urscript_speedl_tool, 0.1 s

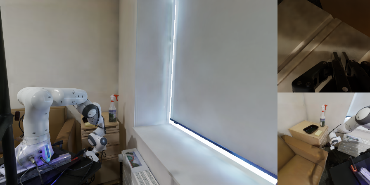R -471 809 1318, -52 68 52, -78 -63 4, 14. Camera 531, 0 12 99, 100 -2 0

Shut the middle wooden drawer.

speedl(in_tool([0.007, -0.009, -0.001, 0.00, 0.03, 0.00]), a=5)
rq_move(243)
